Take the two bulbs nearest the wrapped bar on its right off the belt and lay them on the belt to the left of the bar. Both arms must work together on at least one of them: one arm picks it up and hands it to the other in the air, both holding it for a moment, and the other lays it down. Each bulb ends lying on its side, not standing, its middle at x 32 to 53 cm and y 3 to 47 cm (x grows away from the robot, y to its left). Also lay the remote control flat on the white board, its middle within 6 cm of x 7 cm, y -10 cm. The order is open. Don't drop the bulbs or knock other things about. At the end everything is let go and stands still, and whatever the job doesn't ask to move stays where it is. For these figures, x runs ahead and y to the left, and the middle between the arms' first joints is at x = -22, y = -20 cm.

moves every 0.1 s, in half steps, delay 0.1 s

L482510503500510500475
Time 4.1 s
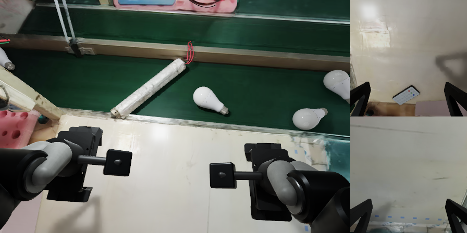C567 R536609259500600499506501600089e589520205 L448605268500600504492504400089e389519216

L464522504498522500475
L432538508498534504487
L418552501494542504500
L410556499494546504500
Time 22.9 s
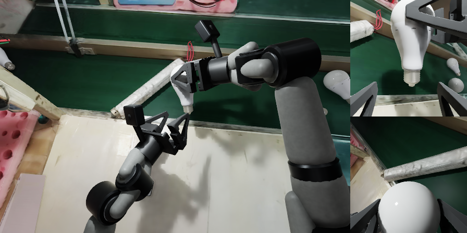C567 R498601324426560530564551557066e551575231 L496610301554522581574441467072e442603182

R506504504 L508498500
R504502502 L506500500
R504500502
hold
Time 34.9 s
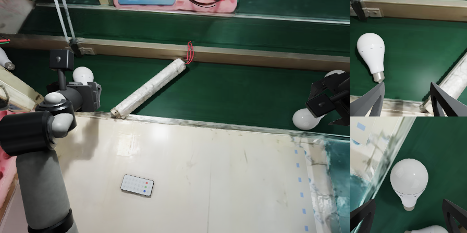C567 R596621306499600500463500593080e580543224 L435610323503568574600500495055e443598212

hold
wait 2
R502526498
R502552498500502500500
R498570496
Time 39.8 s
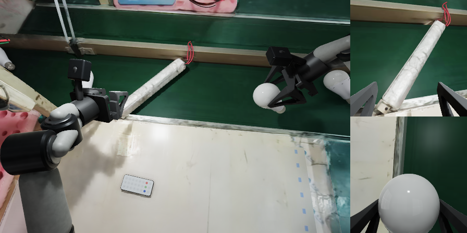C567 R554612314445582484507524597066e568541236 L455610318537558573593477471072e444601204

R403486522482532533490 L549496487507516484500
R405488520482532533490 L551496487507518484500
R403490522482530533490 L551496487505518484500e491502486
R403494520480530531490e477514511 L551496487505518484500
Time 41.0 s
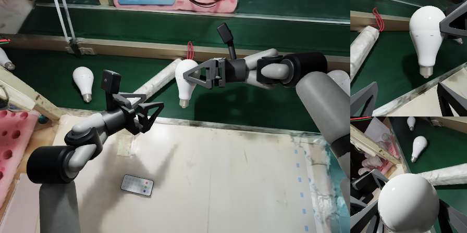C567 R500602327404525515529573562066e558553239 L481607310572535559569456442072e444602198

R476500505494508508490 L512500499e490498501
R490500503
L494502506
L496502506
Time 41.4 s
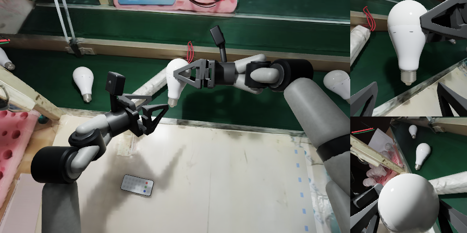C567 R496602328404520519527577558066e557557239 L484607309575533557566454440072e443602198

L496502504
L496500504
hold
hold
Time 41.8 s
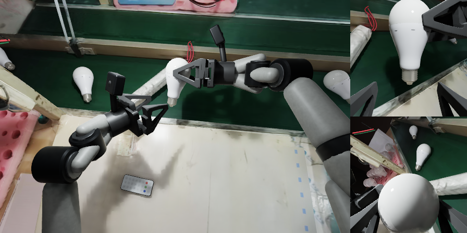C567 R495601328404520519527576558066e557557239 L484608310575533558566455440072e443602198

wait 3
L519504513502500500500
L538510526
L548510531502500498500
L540506534
L532506528
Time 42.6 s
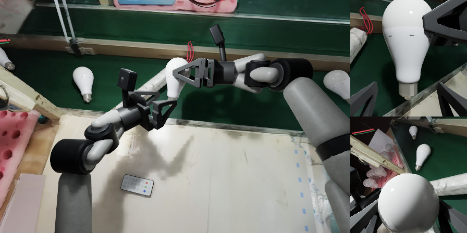C567 R495601328404520519527576559066e556557239 L490610314575532558566455440072e445602201

L527506522
L513502513
L506498506
L502498502502500500460
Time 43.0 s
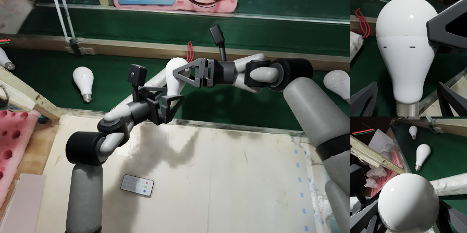C567 R495601328404520519527576559066e556557239 L494611318575531558566455440072e448601204

L502498502502500500460
L502500500502500502460
L500502500500500502460
L500502500500500502460
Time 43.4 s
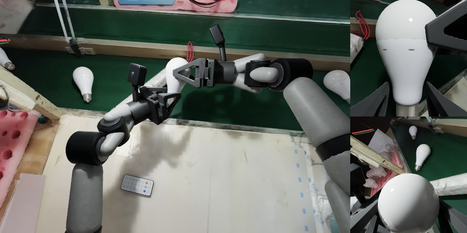C567 R495601328404520519527576559066e556557239 L494611318575531559566455439044e448601204

L500502500500500500460
hold
hold
hold
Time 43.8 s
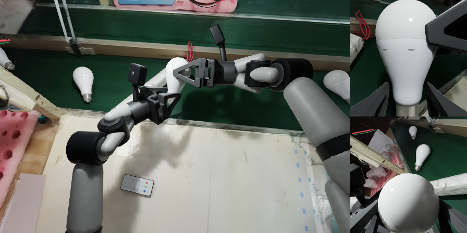C567 R496601328404520519527576559066e556557239 L494611318575531559566456439044e448601205

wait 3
R500502498500500500517
R500502498500500500517
R502502500500500500516
L502496500
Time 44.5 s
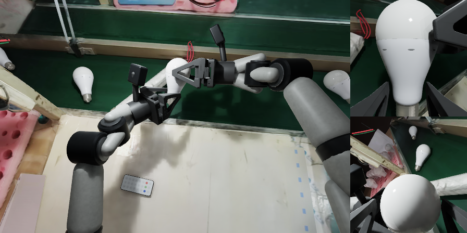C567 R496601328404520519527576559079e557557239 L494611318575531559566456440044e448601205

L502496500
L502496500
hold
R524496495
R545490489
R581484481
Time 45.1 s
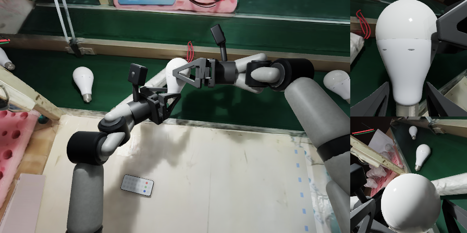C567 R497601328404520519527576559081e558556238 L494611318575531559566456440044e448601205

R603484476
R614484465 L479504509496492506490
R616486457 L455508519491486515490
R607486454 L424514530483476523490
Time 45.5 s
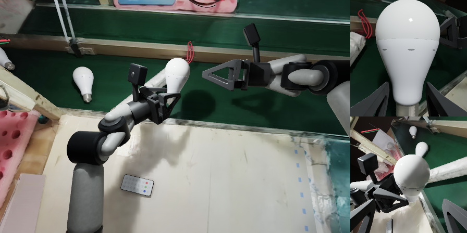C567 R519596321404520519527576559081e570553231 L492613319572536560569456443044e448600206

R600490456 L399508548482468529490
R574490466 L393506552482464531490
R555492475 L397510550480466531490
R525494487 L393518546478466531490
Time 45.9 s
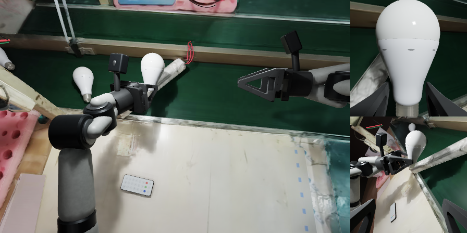C567 R534595315404521520529576558081e578550225 L474615327550554567586465464044e449598213

R508496496 L391516546478464531490
R498496498 L393512548480464531490
R498496500 L395510546480466531490
R498496500 L400516546480468529490
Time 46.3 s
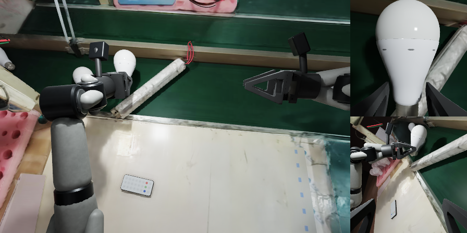C567 R536595314404521520529576558081e579549223 L453620336520573566598482491044e450591225

L406520546482470527490
L436534544487480519490
L458542542493486512490
L480552533496494506490
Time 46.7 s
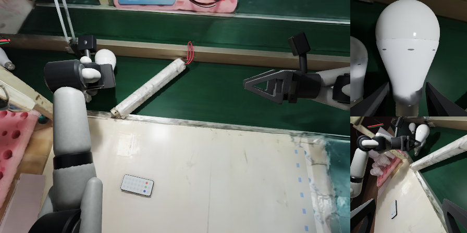C567 R536595314404521519528576558081e579549223 L437628344497582558600497510044e451581237

L490554529
L493542518
L492528508
L492512506
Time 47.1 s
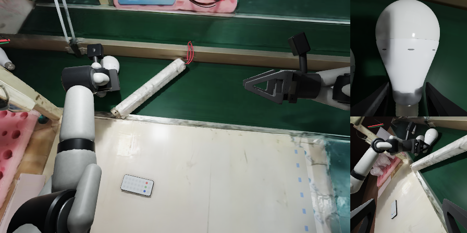C567 R536595314404521519528576558081e579549223 L436640348495583556599499510044e451574243

L490504505
L490504501
L490504499
L492504498500498500514
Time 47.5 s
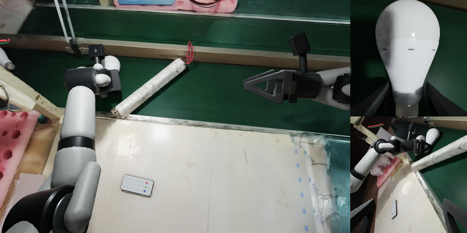C567 R536595314404521519528576558081e579549223 L436641349495582557599499510044e451572244

L492504496500498500513
L492504496498498500512
L492502496
L492502496
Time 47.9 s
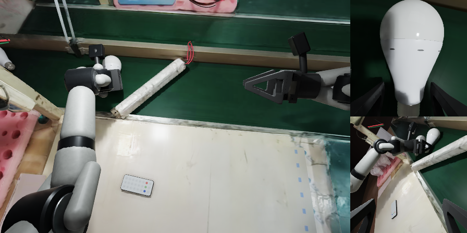C567 R536595314404521519528576558081e579549223 L436641349495582557599499510055e451572244

L492500498
L494502498
L498478494
L501458486
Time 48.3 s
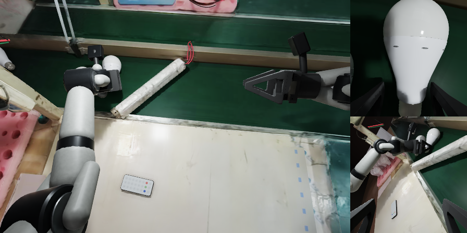C567 R536595314404521519528576558081e579549223 L435641349494582556599499512055e451573244

L507442484504502500500
L513448475504504500500
L512446461510512499500e477560443
L509436453516518499500e460568430
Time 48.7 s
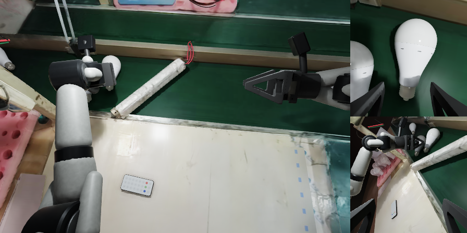C567 R536595314404521519528576558081e579549223 L436625345495579562600500509055e450582236

L499438448520518501500
L501444448518518501500
L512458457514518499500
L508468469510514499500
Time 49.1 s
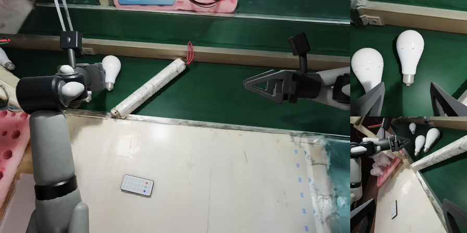C567 R536595314404521519528576558081e579549223 L434612338500570572600500500055e444591225

L509488483504508500500
L512504491
L514506497
L510506497
